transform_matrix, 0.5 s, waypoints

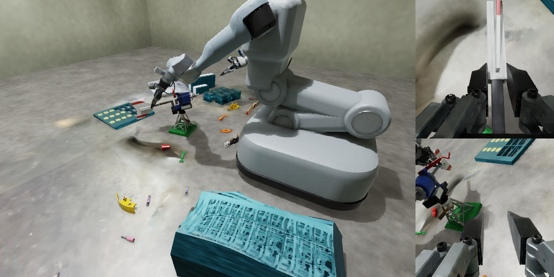R 437 -405 299, 58 69 -43, 52 -72 -46, 25. L 656 145 202, 42 37 -83, 68 -74 1, 17. Camera -277 1069 770, 41 -73 -54, -87 -49 1
right matrix: 0.624 0.521 0.582 0.437 -0.043 -0.721 0.692 -0.405 0.780 -0.457 -0.427 0.299; gripper: 0.025
left matrix: 0.608 0.676 0.416 0.656 0.565 -0.737 0.372 0.145 0.558 0.008 -0.830 0.202; gripper: 0.017

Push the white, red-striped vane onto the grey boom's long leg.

right matrix: 0.624 0.521 0.582 0.437 -0.043 -0.721 0.691 -0.405 0.780 -0.457 -0.428 0.299
left matrix: 0.607 0.678 0.414 0.644 0.566 -0.735 0.374 0.136 0.557 0.007 -0.830 0.203; gripper: 0.000
